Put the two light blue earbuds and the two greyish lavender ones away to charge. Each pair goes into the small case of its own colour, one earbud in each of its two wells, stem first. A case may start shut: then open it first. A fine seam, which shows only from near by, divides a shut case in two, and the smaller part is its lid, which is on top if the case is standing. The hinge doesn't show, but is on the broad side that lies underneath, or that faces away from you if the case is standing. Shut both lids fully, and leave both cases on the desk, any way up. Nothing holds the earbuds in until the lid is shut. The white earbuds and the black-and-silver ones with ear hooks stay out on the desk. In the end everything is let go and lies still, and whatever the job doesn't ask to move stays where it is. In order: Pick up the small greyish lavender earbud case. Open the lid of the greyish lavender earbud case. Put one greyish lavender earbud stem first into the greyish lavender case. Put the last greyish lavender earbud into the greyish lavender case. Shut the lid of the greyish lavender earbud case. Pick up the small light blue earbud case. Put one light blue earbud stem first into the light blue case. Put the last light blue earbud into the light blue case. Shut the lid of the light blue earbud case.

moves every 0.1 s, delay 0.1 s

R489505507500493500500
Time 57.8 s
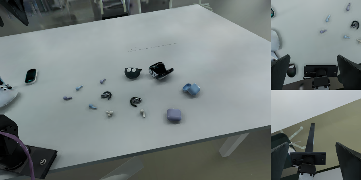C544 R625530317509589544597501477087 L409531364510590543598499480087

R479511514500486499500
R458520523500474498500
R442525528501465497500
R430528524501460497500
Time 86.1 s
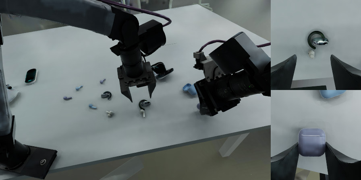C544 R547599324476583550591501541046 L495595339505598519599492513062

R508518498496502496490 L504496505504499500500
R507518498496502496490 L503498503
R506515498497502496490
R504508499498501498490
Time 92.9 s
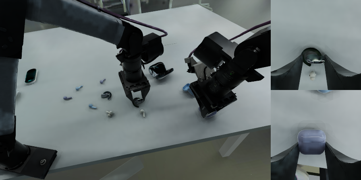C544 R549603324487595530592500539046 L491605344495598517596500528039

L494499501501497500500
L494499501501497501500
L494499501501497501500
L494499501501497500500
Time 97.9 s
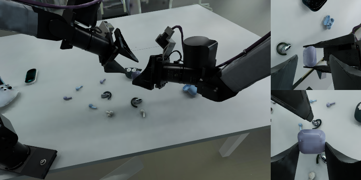C544 R493580346412512546546546576046 L490571354569565531570428497058

L508515491497503503500
L510516490497503503500
L508514490497503503500
L505514490497502503500
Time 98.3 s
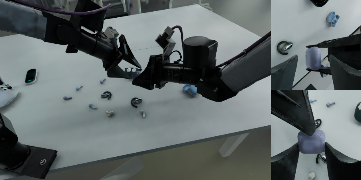C544 R493580346412512546546546576046 L493577351567569526572431497058

L503512491497502503500
L501513491497501503500
L497512493497500503500
L494510496497499503500
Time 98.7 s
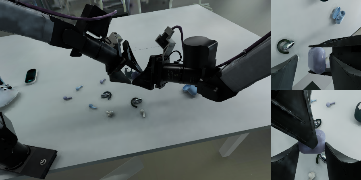C544 R493580346412512546546546576046 L493581349566572523574433497058

L493507499498498502500
L491507499498498502500
L492506499498498502500
L494504499
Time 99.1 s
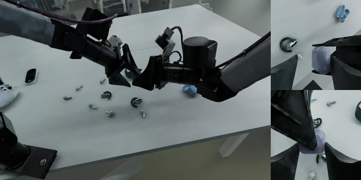C544 R492581345412513545546546576046 L492583348565573522575434498058

R500497501 L495503500
R500497501 L495503500
R500497501 L495503500
R500497501 L495503500
R500497501 L495502500
R500497501 L496502501
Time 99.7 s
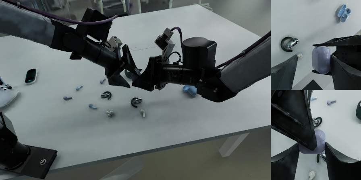C544 R492581345412513545545546576046 L492583348565573521575434499059

R500497501 L496501501
R500497501 L497501501
R500497501 L497501501
R500497501 L498500502
R501497501 L498500502
R501497501 L499500502
R501497502 L499500502
R501497501 L499501502
R501497501 L499501502
R501497501 L499501502
R501497501 L499501502
R501497501
R501498501
R501498501
R501498501
R500498501
R500498501
R500498501
R500498501
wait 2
L497503500
L495506500499499501500
L494507499
L494508498
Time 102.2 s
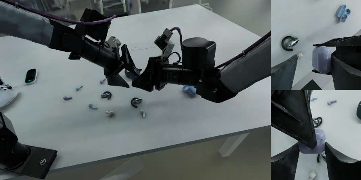C544 R492581345412513545546546576046 L491583348565573522574433500060

L495508498
L495508497
L495507498499500502500
L494505499499499502500
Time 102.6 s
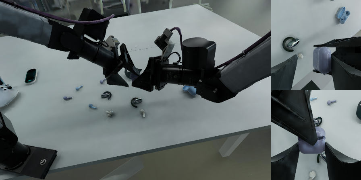C544 R492581345412513545546546576046 L490582349565572523574433501060

L494503500500499501500
L492502502
L491501503500498501500
L491501503500498501500
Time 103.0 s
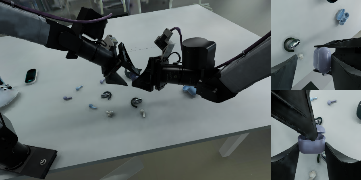C544 R492581345412513545546546576046 L488582351564572526574433503059

L492501500500499500500
R500501498 L498493499501502497500
R500502498 L495494500501501497500
R501503498 L492497501500500498500
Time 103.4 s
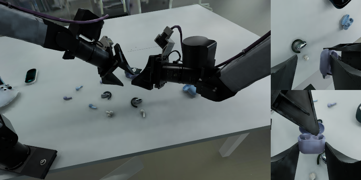C544 R492579346412511545545546577046 L485583352562574527576435506059

R501504498 L489499502500499499500
R503504499 L488500504500498499500
R503504500 L490501504
R503504499 L497498502
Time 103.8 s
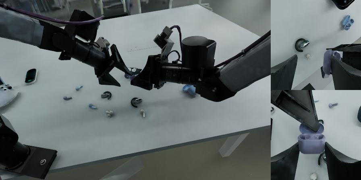C544 R491579345411511544544546577046 L483583352562574527575434508060

R503505500 L497498503
R503505500 L497498503
R503504500 L497498503
R503504500 L497498503
R503504500 L497498503
R503504500 L497498503
R503504500 L497498503
R503504500 L497498503
R503504500 L497498503
R503504500 L497498503
R503504500 L497498503
R503504500 L501494503503500499500
R503504500 L504489503504501498500
R503504500 L501479502506501496500
R503504500 L498470502509500494500
R503504500 L491466507517503495500
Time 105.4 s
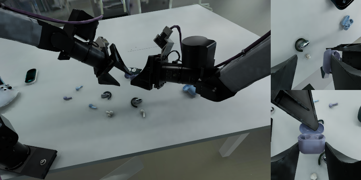C544 R492579345412511545545546577046 L481581353561573531575434508059

R501505498 L486468512524508497500
R498504495 L479481524536516505500
R494504492500496500490 L475489533545523512500
R486503487505490499490 L468506537550526522492
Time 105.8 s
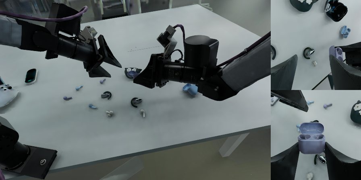C544 R494579347413512548548546575046 L471577362559563550578439486059

R480503485509484497490 L464518537551527528492
R469503478519473496490 L460528530549526534483
R458503473527463496490 L458537524545524537487
R455510466532457497490 L475539511526520530492
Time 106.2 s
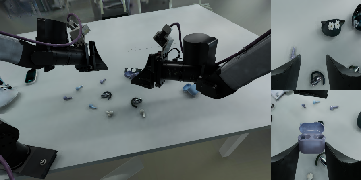C544 R488576345406507534535533588046 L454586376551548571586482452039

R458516459535454498490 L492535502510517522500
R468517461530460499490 L509514501505514510500
R476515466525467501490 L515498502505511502500
R485513476516477501490 L517490502505510498500
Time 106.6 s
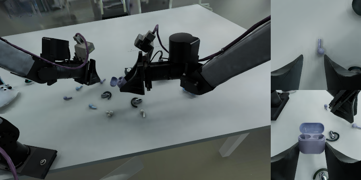C544 R479577337400503499499504600046 L448598376545556570583503445038

R489514484509485500490 L518490501504509496500
R492514489504491499490 L519490501503509495500
R492514492502494499490 L519491500502509495500
R492514494501495499490 L517493499501508496500
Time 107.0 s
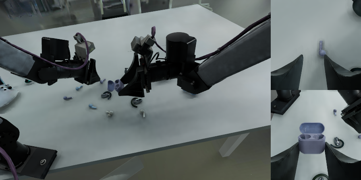C544 R478577334400503491491497600046 L448597376545554571583504444038

R492514495500495499490 L516492499501507496500
R493513495499496499490 L512492501502505497500
R496509496 L509492502502504497500
R498503498 L507494502501502498500
